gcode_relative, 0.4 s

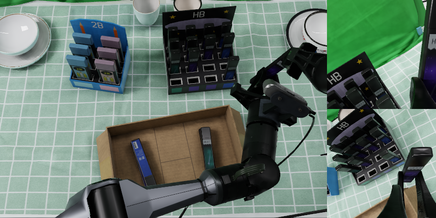R 325 -239 289, 58 19 -79, -28 -87 -40, 61. L 357 -201 195, 96 -22 -19, -28 -87 -41, 22. Camera 4 -2 851, 39 2 -92, 1 -100 -1

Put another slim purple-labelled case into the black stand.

T1 G91 G1 X30.0 Y1.7 Z-16.6 A-0.1 B-0.3 C0.4 S39.0
T2 G91 G1 X-1.0 Y-1.0 Z0.6 A0.0 B0.1 C-0.3 S0.0
